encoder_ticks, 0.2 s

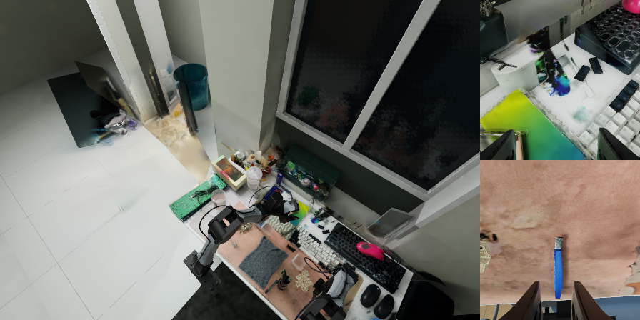R joints -2 122 88 -80 -1 3, 296 -239 42, -41 4 -91, -10 -100 0, 24. L joints -7 117 71 15 29 16, 529 78 112, 68 -57 -45, -64 -76 0, 55. Camera -39 -81 1301, 41 42 -81, 71 -70 0
2022,3436,3044,1137,2032,2080,24,1963,3380,2856,2222,2374,2231,55

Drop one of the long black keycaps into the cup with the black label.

2022,3345,3046,1136,2034,2081,24,1935,3479,3042,2082,2390,2300,49
